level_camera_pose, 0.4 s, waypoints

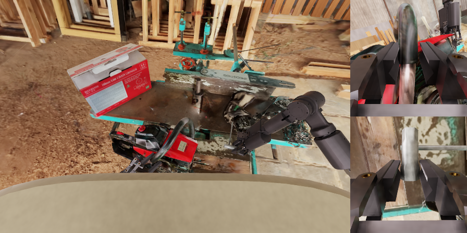R 280 716 309, -23 97 7, 30 0 95, 25. L -73 591 207, 74 -12 66, 66 35 -67, 24. Base. Head 0 56. Camera 805, 0 83 56, 100 0 0
R570679327477597507530500595025 L482648302574488566566535433024 B500500500 E500500

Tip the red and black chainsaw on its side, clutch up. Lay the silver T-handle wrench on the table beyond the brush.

R570679327477597507530500595018 L481648301574488566565536433000 E500499
